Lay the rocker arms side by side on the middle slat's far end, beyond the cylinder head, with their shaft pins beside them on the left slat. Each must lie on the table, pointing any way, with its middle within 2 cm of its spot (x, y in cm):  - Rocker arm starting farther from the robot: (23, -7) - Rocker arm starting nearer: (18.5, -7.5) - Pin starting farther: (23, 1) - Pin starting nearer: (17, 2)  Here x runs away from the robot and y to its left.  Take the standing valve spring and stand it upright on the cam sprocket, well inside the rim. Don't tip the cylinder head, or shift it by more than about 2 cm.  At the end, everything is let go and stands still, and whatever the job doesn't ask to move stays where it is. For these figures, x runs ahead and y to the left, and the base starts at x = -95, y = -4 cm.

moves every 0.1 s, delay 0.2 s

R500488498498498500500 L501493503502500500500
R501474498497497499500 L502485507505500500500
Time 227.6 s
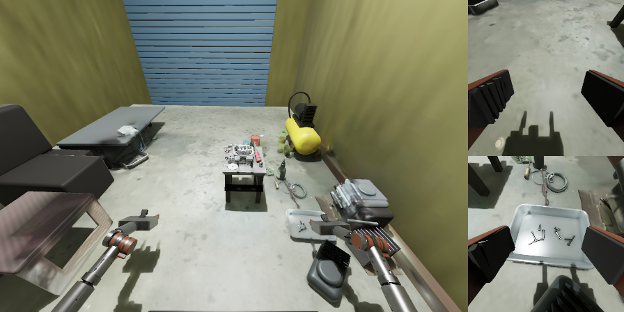C535 R616702380501569572600497501072e620654250 L385696385499565576600501500072e379654252 E500536

R502456497496495499500 L503477511507500500500
R503444495494493499500 L505470514509500500500
R505439497494493498500 L505467515509500500500
R504440497494493498500 L505468514509500500500
R504438497495493498500 L505467514510500500500
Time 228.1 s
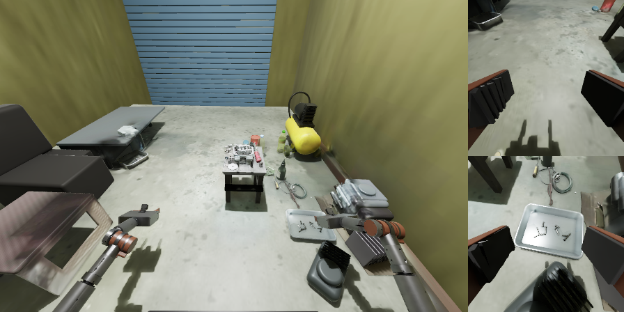C535 R616687376495576565599498510072e627653254 L387688388500557582600501499072e380654251 E500536

R504438497495493498500 L505468514509500500500
R504438497494493498500 L505468515509499500500
R504438497494493498500 L505467515510499500500
R504440496495493499500 L505468514510500500500
R504438498495493499500 L504468514509500500500
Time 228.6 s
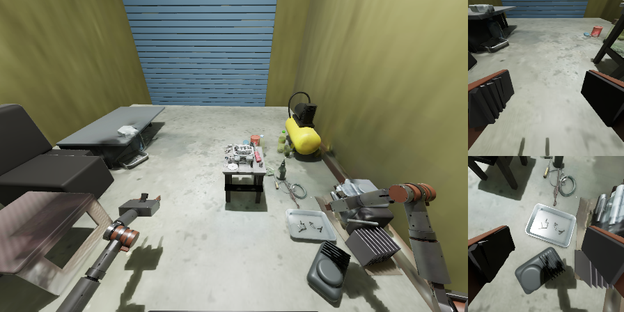C535 R617653371488586550596498527072e642641280 L390669397500541591600501500072e386654254 E500536

R503438497494493498500e520453550 L504467514509500500500
R504437497495493498500e522446546 L505467514510500500500
R504450499497495499500 L504474511508500500500
R502463500498496500500 L503481508505500500500e499500506
R501480501e511479509 L501490504e496500504
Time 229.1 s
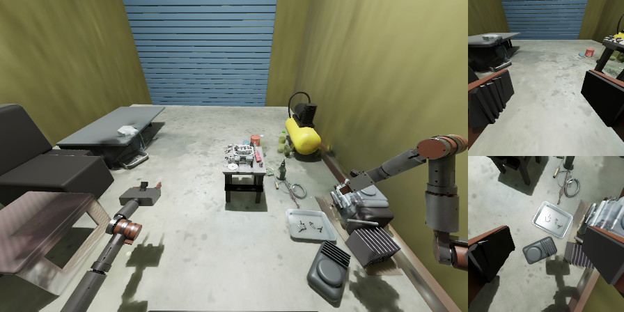C535 R619624368484591537592500539072e652621303 L392652403500526597600501500072e390654258 E500536

R500493502e511489500 L500497501
R501499500
hold
L500498501
R501499502 L501498501
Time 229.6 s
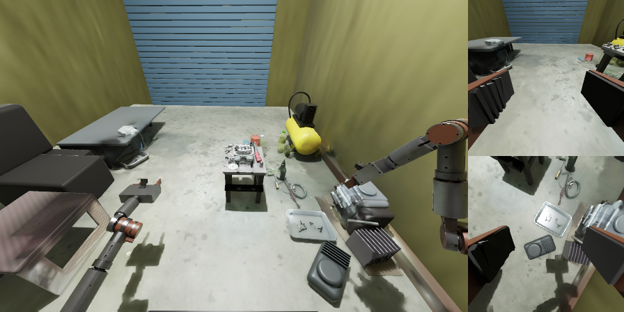C535 R619614367483592535590500543072e656612308 L392648405500522598600500500072e390654259 E500536

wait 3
B505501505
B510502510
B514503514
B517504516
B518505517
B519505518
B519505518
B519505518
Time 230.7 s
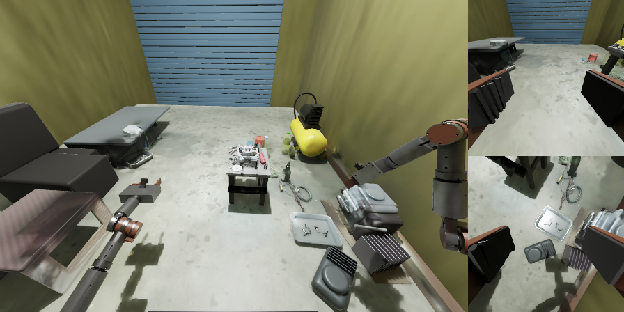C535 R620611371483592535590500543072e657609312 L393645407499521598600500501072e392651261 E500536

B519506518
B518506518
B518506518
B518505518
B518505518
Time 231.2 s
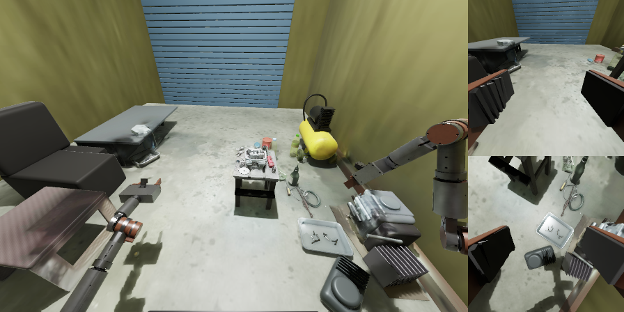C534 R620612372483592535590500543072e657610314 L393646409499521598600500501072e392652263 E500536

B519505518
B519505518
B519505518
B519505518
B518505518
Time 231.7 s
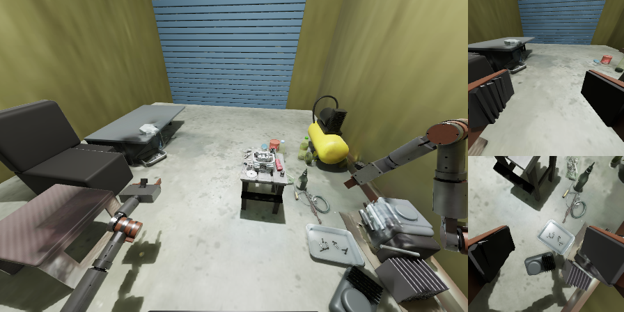C535 R618616368483592535590500543072e655614309 L391650405499521598600500501072e389656259 E500536

B518505518
B518506518
B518506518
B519506518
B519505518
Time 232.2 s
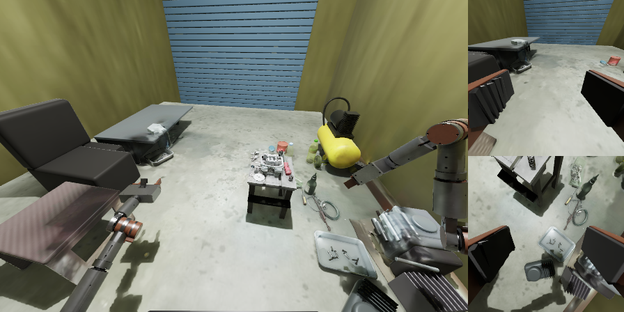C535 R619615368483592535590500543072e656613309 L392648405500521598600500500072e390655259 E500536

B519505518
B519505518
B519505518
B518505518
B518505518
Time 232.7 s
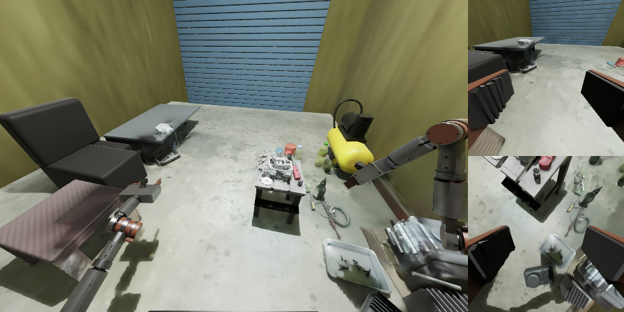C534 R619611367483592535590500543072e656609308 L392644405500521598600500500072e390651259 E500536

B518505518
B519505518
B519505518
B519505518
B519505518
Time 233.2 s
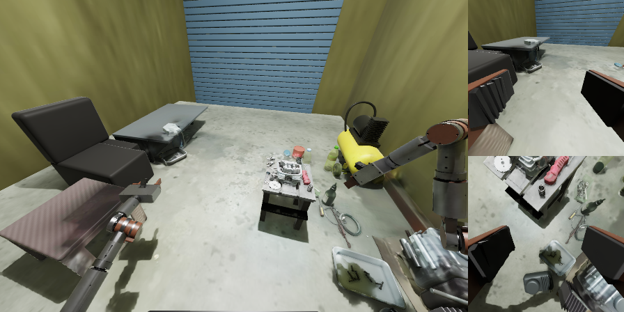C535 R619614370483592535590500544072e656611311 L392647405499521598600500501072e391654259 E500536

B518505518
B518505518
B519505518
B519505518
B519505518
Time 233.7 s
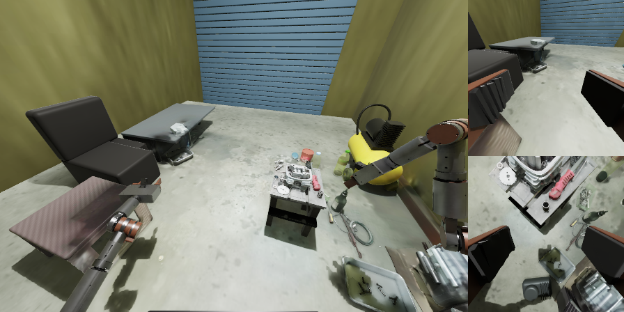C535 R620614367483592535590500544072e657611309 L392647403499521598600500501072e392653257 E500536

B519505518
B519505518
B519505518
B519505518
B518505518
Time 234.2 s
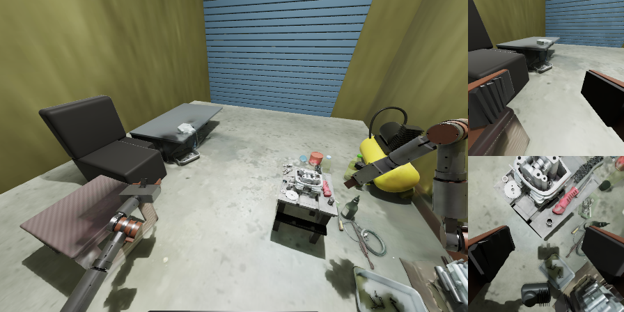C535 R622614367483592535591500542072e658611308 L394647405500521598600500500072e392654259 E500536

B518505518
B518505518
B519505518
B519505518
B519505518
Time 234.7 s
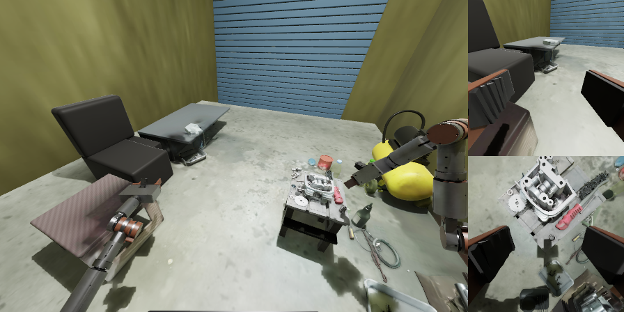C535 R621611367483592535590500544072e658608308 L393644402498521598600500501072e393650256 E500536

B519505518
B519505518
B519505518
B519505518
B519505518
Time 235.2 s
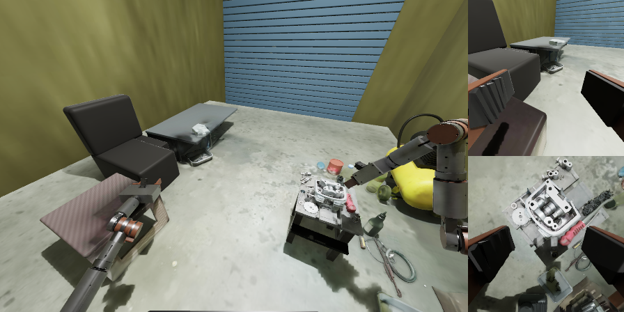C535 R620613368483592535590500543072e656610309 L392646405499521598600500501072e391652259 E500536

B519505518
B519505518
B519505518
B519505518
B519505518
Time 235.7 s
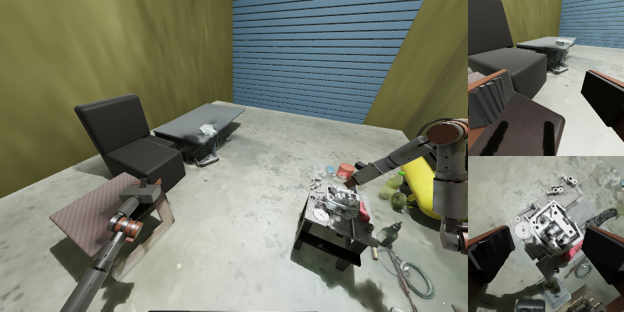C534 R616613371483592535590500543072e652611312 L388647408499521598600500501072e387653262 E500536

B514504513
B509503509
hold
hold
hold
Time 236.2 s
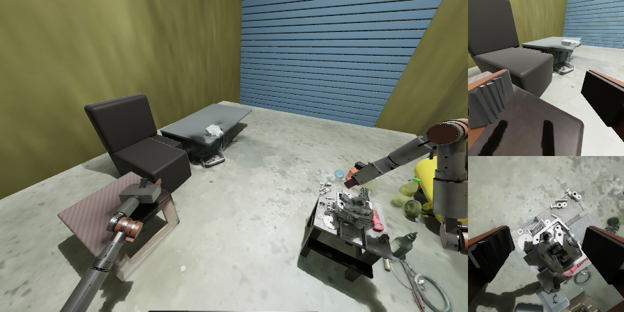C535 R619613364483592535590500543072e656610305 L392646399499521598600500501072e391653253 E500536

hold
hold
R500507507499504499500
R501513515498507499500
R502519520494520498490e497493506
R503523525491533498490e489490514
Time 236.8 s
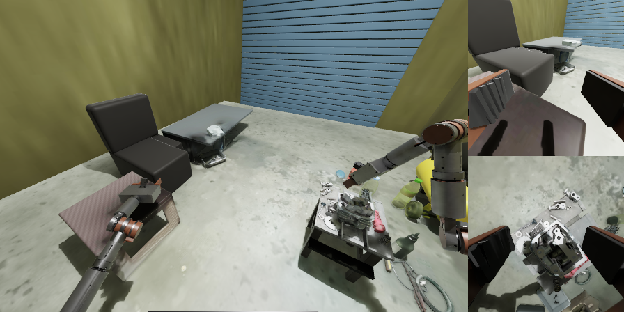C535 R620614365485593535591500541072e656611305 L392646399499521598600500501072e391653253 E500536

R501521524490535499487
R500518523489538500489
R499518522489539502487
R499517522490539504489e471490521
R499520522491538506500e474489518
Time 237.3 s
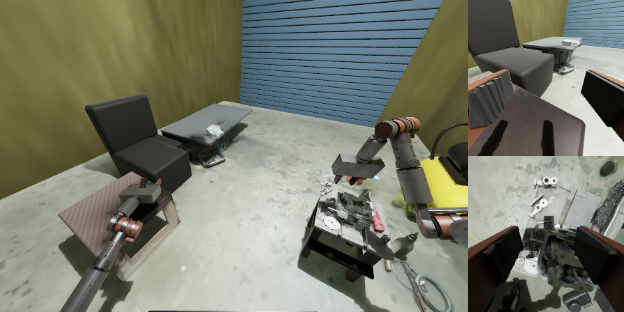C535 R622626377505598522598499482054e646608313 L392646399499521598600500501072e391653253 E500536

R499523523491538507500
R499533520493530506485
R498541517496522505485
R498535509498512503495
R499526501
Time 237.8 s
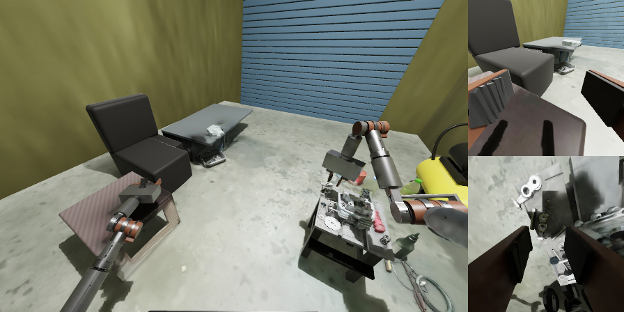C535 R623639389503600502563499422034e631603322 L392646399499521598600500501072e391653253 E500536

R500513499
R500503499
hold
hold
R498507499
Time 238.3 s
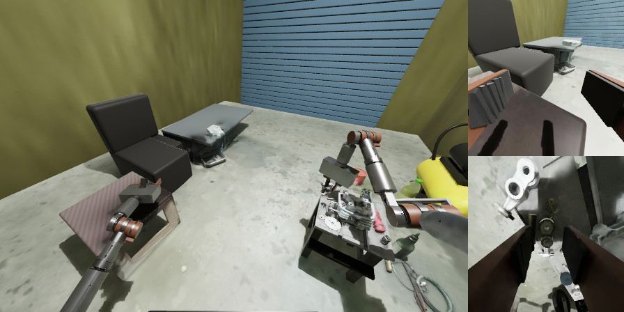C535 R623651391501600499554499416030e629607321 L392646399499521598600500501072e391653253 E500536

R496514498500499500500
R497511498
R499506499
R500503500500500500478
R500501500500500500478
R500500500500500500493
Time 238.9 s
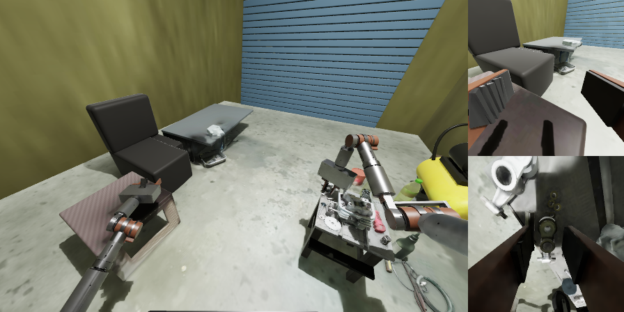C535 R622654391501600499555499416023e628609320 L392646399499521598600500501072e391653253 E500536

R500500500500500500493
R500500500500500500493
hold
R502493500
R504486500
R520486500500506500490
R536488500500512500490
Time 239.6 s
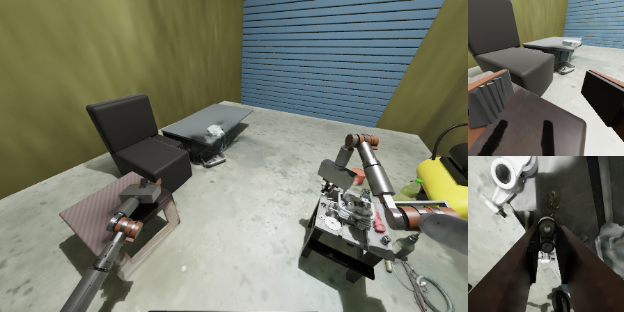C535 R622653390501600498555498416016e629608319 L392646399499521598600500501072e391653253 E500536

R545492492500524500490
R548496485501534500490
R541501478500527500490
R534504472500519500490
R522509481500509499490
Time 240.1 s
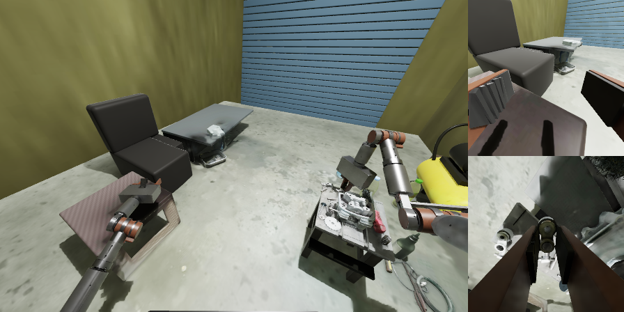C535 R639648388500600500523500403016e637607318 L392646399499521598600500501072e391653253 E500536

R511514490
R504508496
R501502498
hold
hold
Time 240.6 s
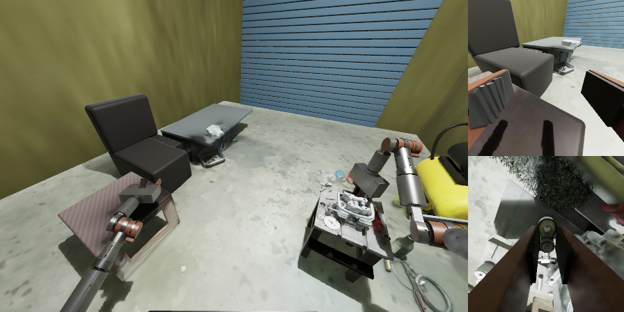C535 R650652379501600499506499400016e643613311 L392646399499521598600500501072e391653253 E500536

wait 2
R500506502
R500511503
R501508501
R500504500
R500502500500500500514
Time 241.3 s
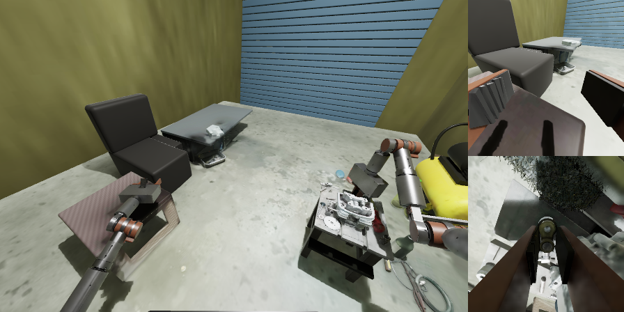C535 R650653380501600500506500400016e643613311 L392646399499521598600500501072e391653253 E500536

R500501500500500500514
hold
hold
hold
hold
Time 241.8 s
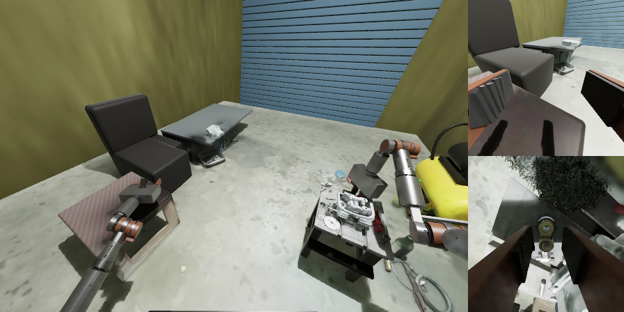C535 R650654380501600500506500400029e642613312 L392646399499521598600500501072e391653253 E500536

R498491502
R495482504
R481485523500506500500
R467489541500513500500
R461493545500514501500
R460494546501514501500
R472501531501508501500
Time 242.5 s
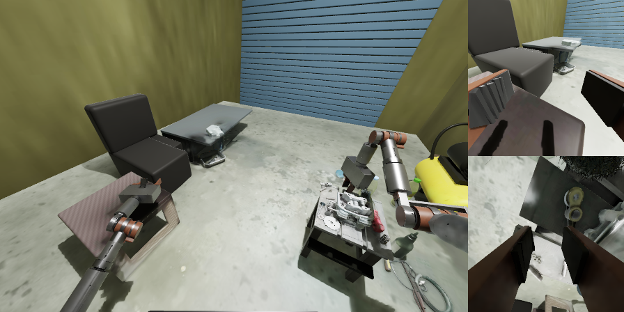C535 R643649389501600499495499400029e635606319 L392646399499521598600500501072e391653253 E500536

R483507517
R493506506
R498502501
hold
hold
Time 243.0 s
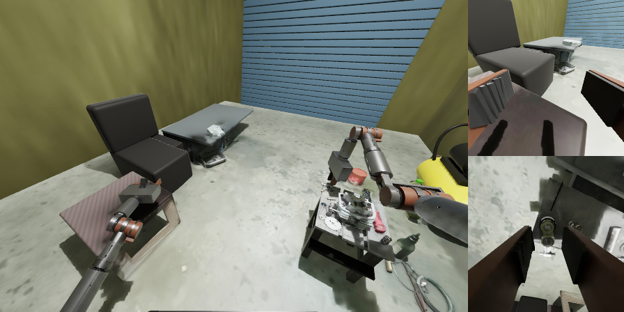C535 R631651403500600500483500401029e623594328 L392646399499521598600500501072e391653253 E500536

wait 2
R500505500
R501511500
R501512500
R500512499
R500508499
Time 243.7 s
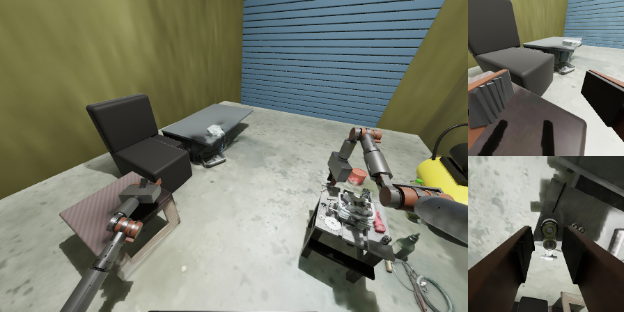C535 R631653403500600500483500401029e623595328 L392646399499521598600500501072e391653253 E500536

R500504500
R500502500500500500479
R500501500500500500479
R500500500500500500493
R500500500500500500493
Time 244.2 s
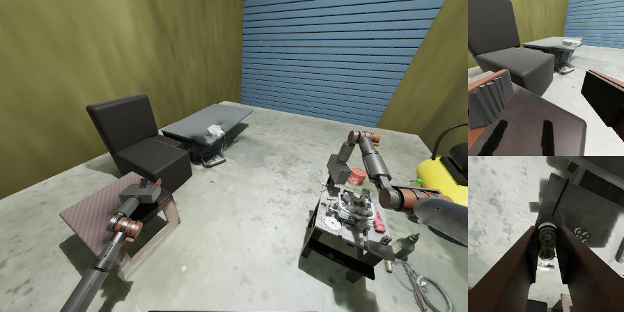C535 R631656403500600500483500401016e623596328 L392646399499521598600500501072e391653253 E500536

R500501500500500500493
hold
R502491499
R504482497
R524486487
R542492477
R549498473
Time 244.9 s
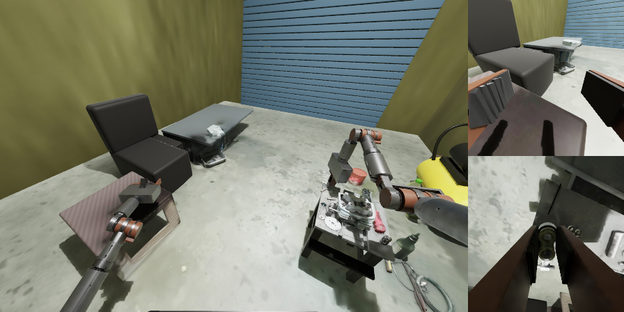C535 R633652402500600500483500401016e625596327 L392646399499521598600500501072e391653253 E500536

R550503471
R534508481
R519515489
R507509495
R502503498
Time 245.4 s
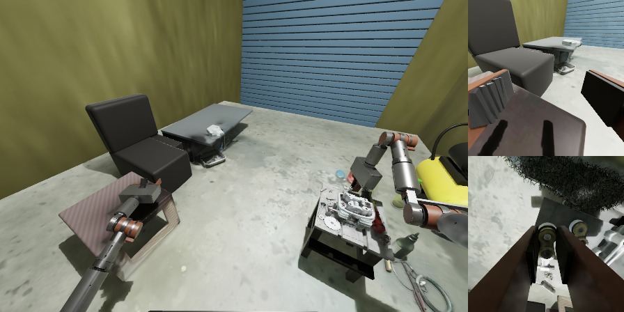C535 R654651390500600500482500402016e639604319 L392646399499521598600500501072e391653253 E500536

hold
hold
R499506501
R499512502
R500509501
R500504500
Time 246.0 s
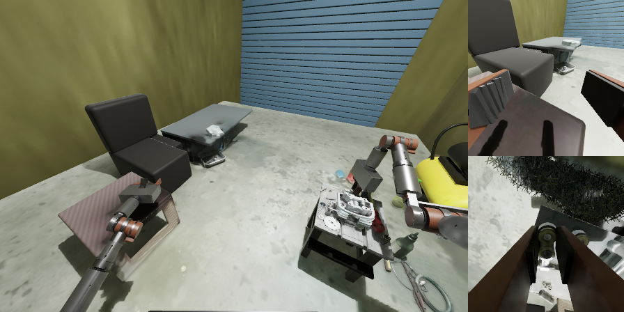C535 R656655389500600500483500402016e640605318 L392646399499521598600500501072e391653253 E500536

R500502500500500500514
R500501500500500500511
hold
hold
hold
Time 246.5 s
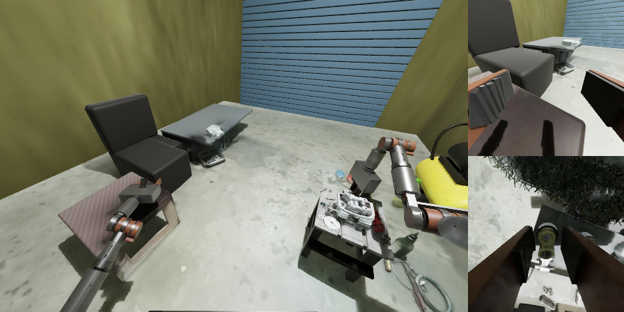C535 R655656390500600500483500402028e640606318 L392646399499521598600500501072e391653253 E500536

hold
R499491500
R497482499
R477482503500490500500
R458484508500481500500
R451490509500471500500
R450495509500462500500
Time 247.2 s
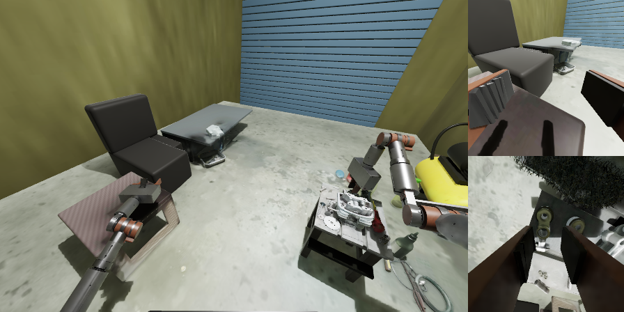C535 R649651390500600499493499400027e638604319 L392646399499521598600500501072e391653253 E500536

R448497509500467500492
R449498509500474500492
R465505506500486500500
R482510503
R492507501
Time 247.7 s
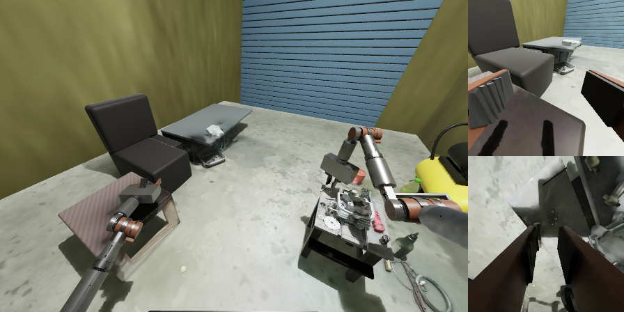C535 R622648395500600499547499412020e627603323 L392646399499521598600500501072e391653253 E500536

R498502500
hold
hold
R500507499
R501513498
R501516498
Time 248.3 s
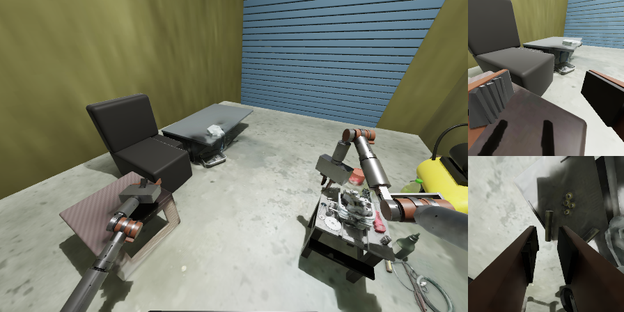C535 R619651395500600499548499412020e625604323 L392646399499521598600500501072e391653253 E500536

R500517500
R499511500
R500504499
R500502499500500500480
R500501500500500500480
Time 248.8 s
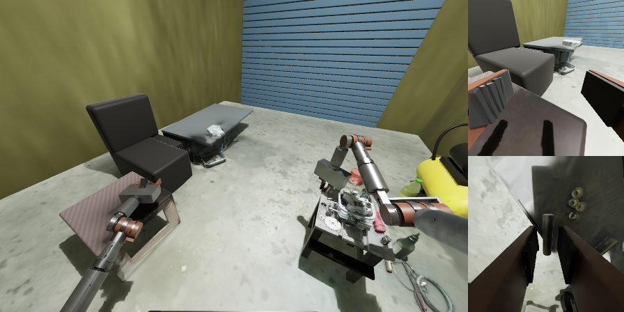C535 R619657395500600499548499412020e625606322 L392646399499521598600500501072e391653253 E500536

R500501500500500500490
R500500500500500500490
R500500500500500500491
hold
R502492501500502500490
R505483503500504500490
R511486505500520500490
R516491507501536500491
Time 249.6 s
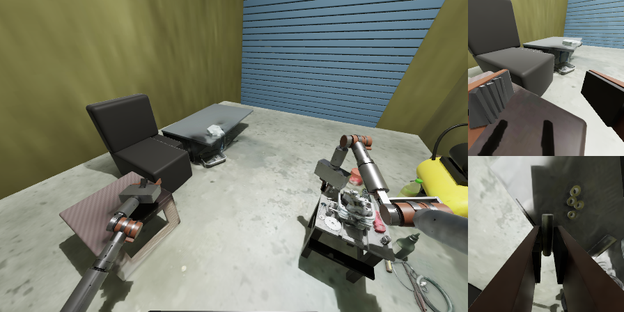C535 R619657394500600499548499412011e625606322 L392646399499521598600500501072e391653253 E500536

R517495507501541500491
R516498506500542500491
R517499506500541500491
R517500507500539500491
R514506506500524500491
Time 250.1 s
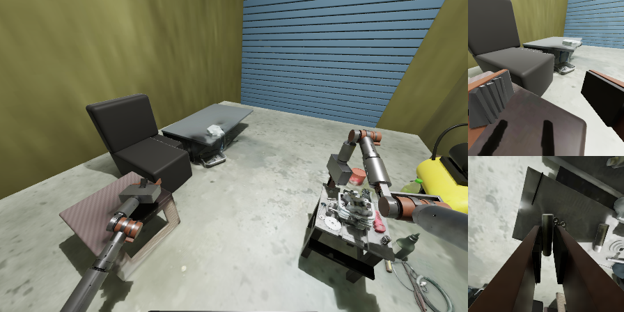C535 R629652398501600499477499403010e623602325 L392646399499521598600500501072e391653253 E500536

R510512504500509500491
R506507502500504500491
R502501500
hold
hold
